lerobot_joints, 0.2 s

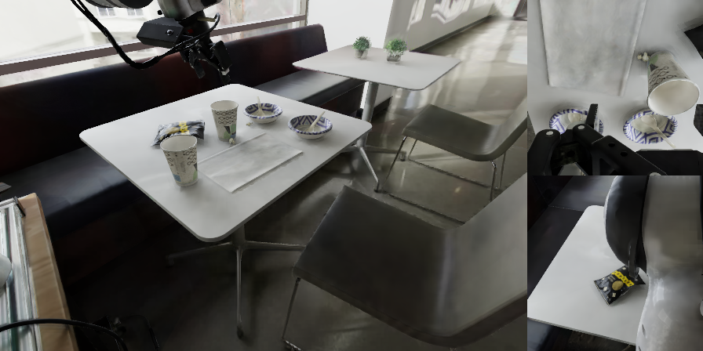R joints 13 3 -1 -135 1 159 -3, 583 121 227, 35 7 -93, -23 97 -1, 89. Camera 222 -534 442, 51 64 -57, 78 -63 -1
{"j1.pos": 12.9, "j2.pos": 3.0, "j3.pos": -1.1, "j4.pos": -135.0, "j5.pos": 1.0, "j6.pos": 159.2, "j7.pos": -3.1, "grip.pos": 100}

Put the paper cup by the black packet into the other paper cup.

{"j1.pos": 16.9, "j2.pos": 17.3, "j3.pos": -0.2, "j4.pos": -128.2, "j5.pos": 0.7, "j6.pos": 168.9, "j7.pos": -1.9, "grip.pos": 100}
